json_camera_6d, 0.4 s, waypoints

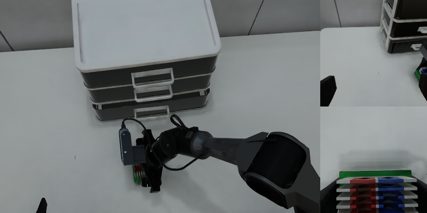R -53 168 930, -40 42 81, -14 -91 40, 78. L -276 189 647, 2 -60 80, 100 -1 -4, 99. Camera 950, 0 -39 -92
{"right": {"position": [-0.053, 0.168, 0.930], "rotation": [-0.904, -0.045, -0.424, -0.143, -0.905, 0.400], "gripper": 0.078}, "left": {"position": [-0.276, 0.189, 0.647], "rotation": [-0.034, -0.800, -0.600, 0.999, -0.014, -0.038], "gripper": 0.099}}

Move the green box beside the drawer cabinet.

{"right": {"position": [-0.055, 0.157, 0.910], "rotation": [-0.895, -0.055, -0.443, -0.137, -0.910, 0.391], "gripper": 0.067}, "left": {"position": [-0.276, 0.189, 0.647], "rotation": [-0.034, -0.799, -0.600, 0.999, -0.014, -0.038], "gripper": 0.099}}
